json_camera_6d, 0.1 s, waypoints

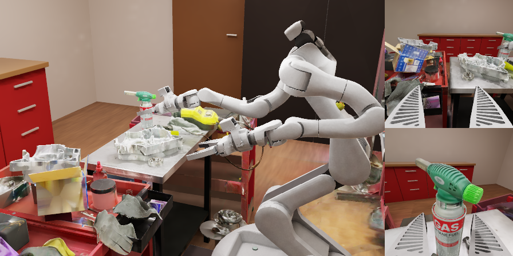R -250 -91 2219, -74 16 65, 60 -28 75, 105. L 12 93 1638, -86 23 45, 37 -33 87, 119. Camera 797, 0 -94 -34
{"right": {"position": [-0.250, -0.091, 2.219], "rotation": [-0.298, -0.948, -0.110, 0.599, -0.276, 0.752], "gripper": 0.105}, "left": {"position": [0.012, 0.093, 1.638], "rotation": [-0.349, -0.917, -0.195, 0.370, -0.326, 0.870], "gripper": 0.119}}

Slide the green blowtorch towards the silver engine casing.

{"right": {"position": [-0.249, -0.092, 2.219], "rotation": [-0.298, -0.949, -0.104, 0.600, -0.271, 0.753], "gripper": 0.063}, "left": {"position": [0.012, 0.093, 1.638], "rotation": [-0.349, -0.917, -0.195, 0.370, -0.326, 0.870], "gripper": 0.119}}
